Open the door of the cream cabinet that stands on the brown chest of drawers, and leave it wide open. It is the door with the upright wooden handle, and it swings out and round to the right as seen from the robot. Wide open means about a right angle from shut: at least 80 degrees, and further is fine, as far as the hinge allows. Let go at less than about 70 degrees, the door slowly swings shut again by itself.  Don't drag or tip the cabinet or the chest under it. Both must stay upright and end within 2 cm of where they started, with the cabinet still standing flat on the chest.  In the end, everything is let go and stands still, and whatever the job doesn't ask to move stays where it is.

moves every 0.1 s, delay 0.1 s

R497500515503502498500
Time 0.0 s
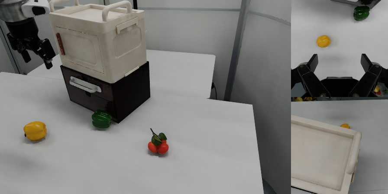C534 R407579417495598518592511461089e365532295

R495500530506503495500
R493501541507505493500
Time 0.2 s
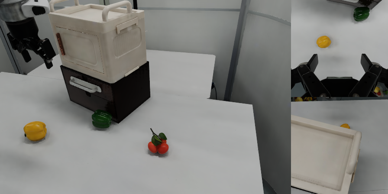C534 R407578419496598520592512461089e365532295

R491502547508506492500
R491502550508507491500
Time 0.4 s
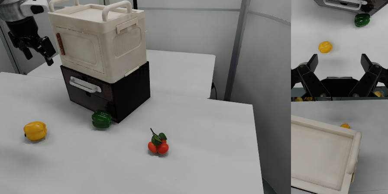C534 R406578425499597524591510460089e365532297

R493500549508507491500
R494498550508507491500
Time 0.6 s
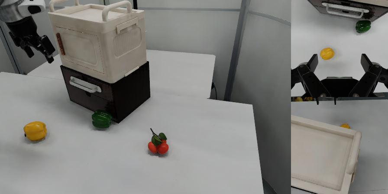C534 R404579432504596528590509458089e364533299

R495496551509507491500
R496495551509507492500
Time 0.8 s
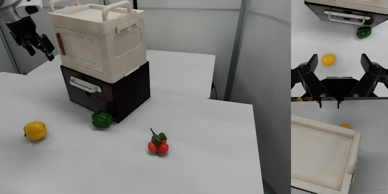C534 R403580438509594532590507456089e364533301

R495495553509507492500
R495495555509507492500
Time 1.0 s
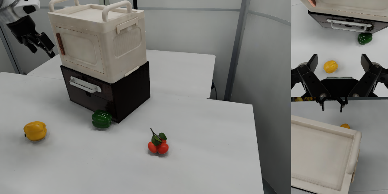C534 R402580445514592536588505454089e364534304

R495495554509507492500
R495496556509507491500
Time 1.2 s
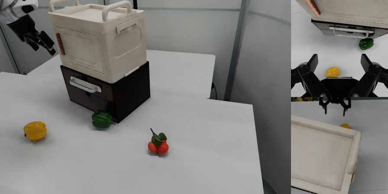C534 R400580451518590540587504451089e364536308

R495495556510507491500
R495495553509506492500
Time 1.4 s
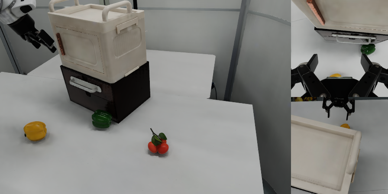C534 R399580458523587543586502449089e364537312

R497495541507505494500
R499494536506505495500
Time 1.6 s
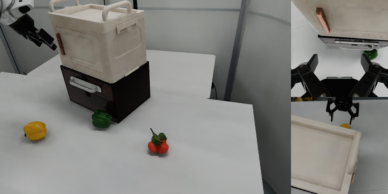C534 R398580465527585546585501447089e364539316

R501493532506505495500
R501492530506504496500
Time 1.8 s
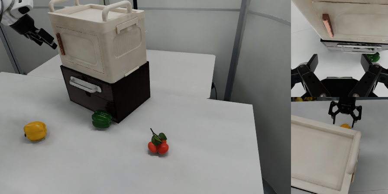C534 R397580469530583547584501446089e364541319

R501493528505504496500
R501494525505503496500
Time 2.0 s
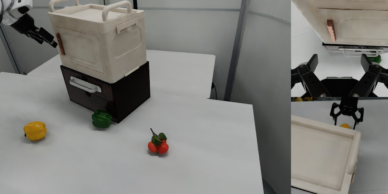C534 R396580472531582549583501445089e364542321

R502494522504503496500
R502495520504503496500
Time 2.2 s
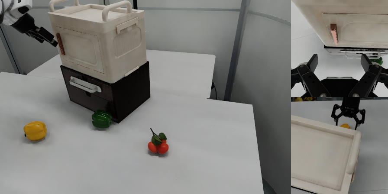C534 R396580475533580550583501444089e364543323

R502494518503503497500
R502494518504503497500
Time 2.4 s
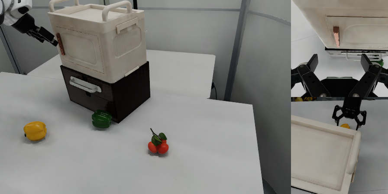C534 R396580477534579550583501443089e364544325

R502494517503503497500
R503494513503502497500
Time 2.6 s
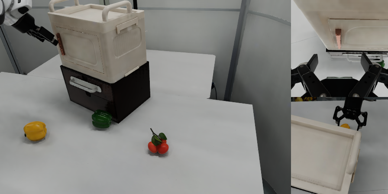C534 R396580478535579551582501443089e364545326

R503495511502502497500
R503495508502502498500
